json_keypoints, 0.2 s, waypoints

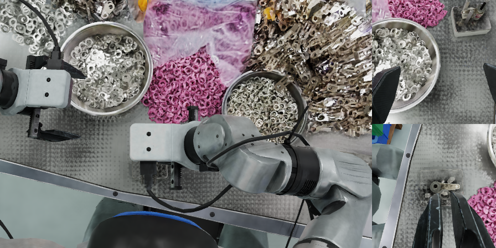R 176 38 72, -8 55 -83, 99 13 -1, 9. L 228 164 84, 2 -69 -72, -100 -4 1, 81. Camera 90 -15 954, 15 2 -99, 13 -99 0
{"right": {"points": [185.5, -28.4, 171.8, 161.5, 36.1, 72.5, 189.9, 39.8, 72.2]}, "left": {"points": [225.4, 246.5, 170.7, 177.3, 161.4, 84.6, 278.4, 165.6, 83.5]}}

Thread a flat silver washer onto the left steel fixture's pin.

{"right": {"points": [176.9, -18.0, 164.8, 156.6, 45.5, 64.5, 176.4, 48.2, 64.1]}, "left": {"points": [226.9, 248.0, 175.7, 179.5, 163.5, 88.5, 281.4, 167.5, 88.8]}}
